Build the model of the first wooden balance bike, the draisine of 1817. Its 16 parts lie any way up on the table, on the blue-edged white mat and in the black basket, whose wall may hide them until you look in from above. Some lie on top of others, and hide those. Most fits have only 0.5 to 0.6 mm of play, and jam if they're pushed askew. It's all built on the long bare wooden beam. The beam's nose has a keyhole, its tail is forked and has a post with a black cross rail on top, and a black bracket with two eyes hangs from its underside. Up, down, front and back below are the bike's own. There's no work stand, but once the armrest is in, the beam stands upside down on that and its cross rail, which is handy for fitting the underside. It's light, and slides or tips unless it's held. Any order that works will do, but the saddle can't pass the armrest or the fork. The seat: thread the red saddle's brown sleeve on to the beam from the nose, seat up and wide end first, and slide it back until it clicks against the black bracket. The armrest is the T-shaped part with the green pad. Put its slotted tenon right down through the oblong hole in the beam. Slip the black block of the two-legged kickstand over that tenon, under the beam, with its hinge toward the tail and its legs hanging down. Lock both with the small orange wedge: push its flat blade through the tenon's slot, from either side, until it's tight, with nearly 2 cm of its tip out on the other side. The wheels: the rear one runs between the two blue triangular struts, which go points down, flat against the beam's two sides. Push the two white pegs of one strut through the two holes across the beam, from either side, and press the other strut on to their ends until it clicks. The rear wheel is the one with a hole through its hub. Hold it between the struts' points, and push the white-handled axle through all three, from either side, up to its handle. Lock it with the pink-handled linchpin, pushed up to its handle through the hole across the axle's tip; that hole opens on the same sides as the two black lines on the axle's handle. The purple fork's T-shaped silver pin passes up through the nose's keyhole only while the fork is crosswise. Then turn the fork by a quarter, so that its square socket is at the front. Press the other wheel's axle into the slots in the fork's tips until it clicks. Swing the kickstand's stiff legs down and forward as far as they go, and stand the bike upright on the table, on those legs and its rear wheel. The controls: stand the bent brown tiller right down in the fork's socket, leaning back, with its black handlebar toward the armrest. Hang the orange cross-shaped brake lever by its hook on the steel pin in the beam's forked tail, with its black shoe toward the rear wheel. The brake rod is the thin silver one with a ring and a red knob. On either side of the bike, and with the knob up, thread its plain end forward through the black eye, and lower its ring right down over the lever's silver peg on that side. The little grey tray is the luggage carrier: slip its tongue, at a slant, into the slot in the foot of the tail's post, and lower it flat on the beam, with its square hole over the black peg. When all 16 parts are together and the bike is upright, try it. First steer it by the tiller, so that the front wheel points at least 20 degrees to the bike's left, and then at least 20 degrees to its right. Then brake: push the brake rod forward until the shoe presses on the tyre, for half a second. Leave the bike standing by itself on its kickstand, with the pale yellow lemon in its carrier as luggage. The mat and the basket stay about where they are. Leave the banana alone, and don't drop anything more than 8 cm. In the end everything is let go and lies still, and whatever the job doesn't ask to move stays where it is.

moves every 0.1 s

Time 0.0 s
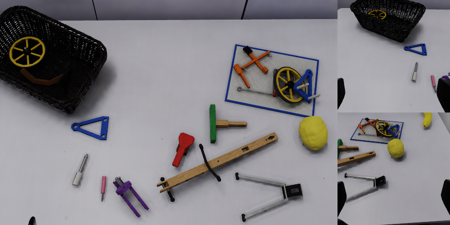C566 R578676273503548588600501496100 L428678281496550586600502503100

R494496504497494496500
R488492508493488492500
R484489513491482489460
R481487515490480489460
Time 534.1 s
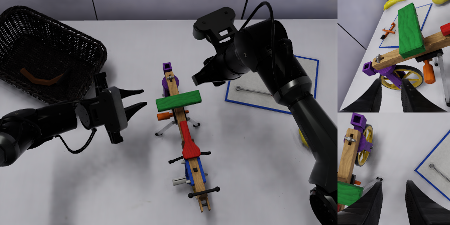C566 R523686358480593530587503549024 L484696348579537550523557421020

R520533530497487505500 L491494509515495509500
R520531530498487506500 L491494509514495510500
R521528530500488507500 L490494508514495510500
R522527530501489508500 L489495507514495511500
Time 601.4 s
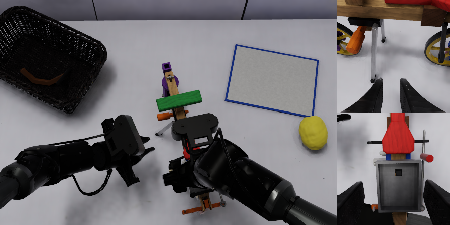C566 R511694308490596524597505522062 L487713329567561542544513411017

R483483505493503511460 L477499548504484506500
R481486508492503512460 L475498547504484506500
R480490510492503513473 L474497546504484505500
R479491512492503514493 L473496545503484505500
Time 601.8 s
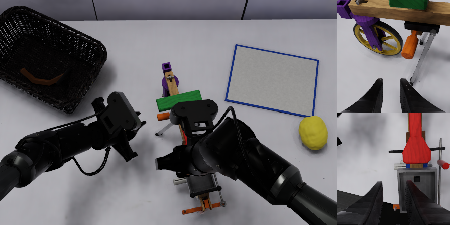C566 R506689311477595519596520517022 L482711343557561555556520419017

R479490515493503514500 L471495544503483505500
R477488518494503515500 L471495543502483505500
R477486520496503516500 L469495541502482504500
R478485522496503517500 L467494540501482504500
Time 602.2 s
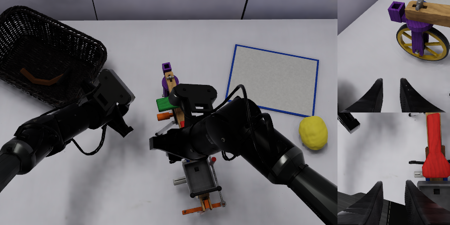C566 R500685317460591515592539510022 L474707358544560567568526432017

R479484523497504517500 L466494539501482504500
R480482525498504517500 L465493538501482503500
R482480527499504517500 L463492536500481503500
R483480527499504516500 L463492535500481503500
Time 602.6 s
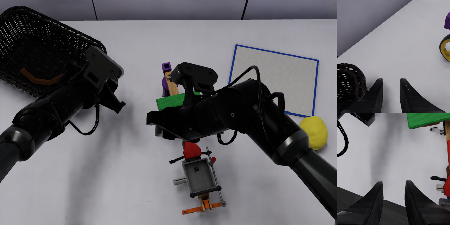C566 R495680324447583516585553505022 L466703368532559575577529444017

R486482531499505516500 L461492533499480502500
R488484533500506517500 L460492531499480502500
R490487533500506516500 L462493527498481501500
R493487536501508516500 L460492526498480500500
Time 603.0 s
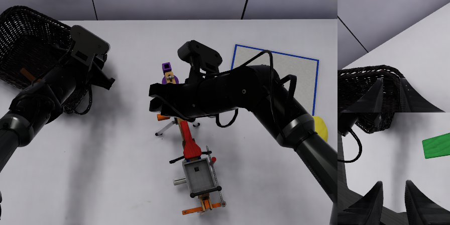C566 R493675334435573520575566499022 L456699378516558580586531460017

R496486540501509516500 L458492525497479499500
R497488537501508514500 L462493520497481499500
R501488539502509514500 L462494517496482499500
R503487541502510515500 L462495515495481498500
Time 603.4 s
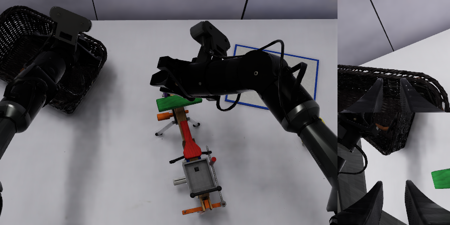C566 R494672347427561529562578492022 L444694387500559581594528480017

R505488538502510514500 L465496513495483499500
R508488540503510513500 L467497510494483498500
R511488541503511513500 L467497508494483497500
R512488540503511512500 L468498506494483496500
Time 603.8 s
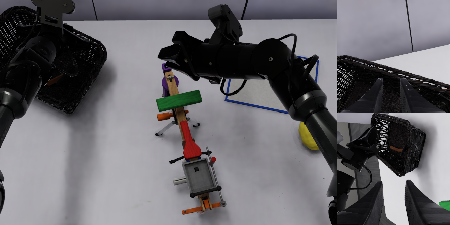C566 R497669358424551539551585487022 L437691390490561578597525493017

R515488541503511512500 L469499503492483495500
R518489541503512512500 L469500501491482494500
R515491534503510509500 L474502499491485494500
R515492530503509508500 L480516491485490497500
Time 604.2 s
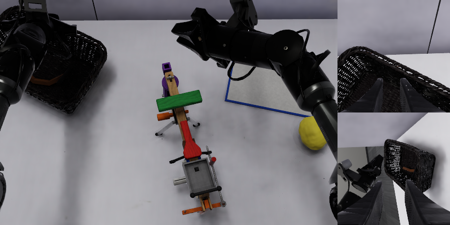C566 R503667369424542550539590484022 L429689392481567572598519508017

R514493527503508507500 L485530483480495499500
R509495519502505505500 L492540476475500501500
R504496512502503503500 L498543472473503501500
R500498506 L503540470473506499500
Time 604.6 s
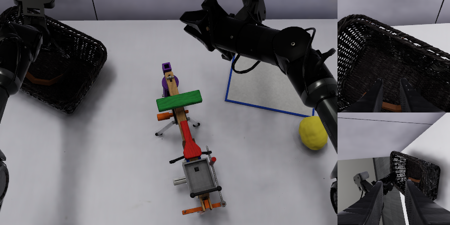C566 R507666374426538555534592483022 L427699385480582554598521504017

R498498504 L506536470475508498500
R498498503 L505526477482506498500
R498499503 L506521479485506498500
R499499502 L506518481486506497500
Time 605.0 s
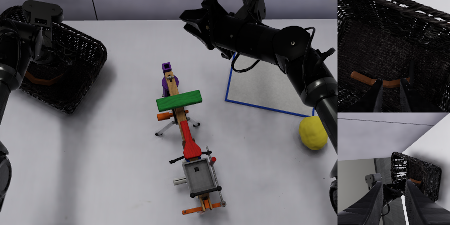C566 R506665374426537556534593484022 L429706378485591539598519492017

L506516482486506497500
L506515484488505497500
L505513485490505498500
L504511487491504498500
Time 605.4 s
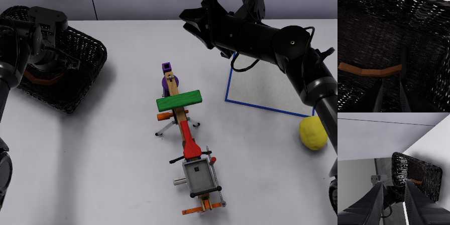C566 R506665375426537556534593484022 L431709374490595531598515485017

L504509488491504498500
L504509488492504498500
L504509488492504498500
L503509488492503498500
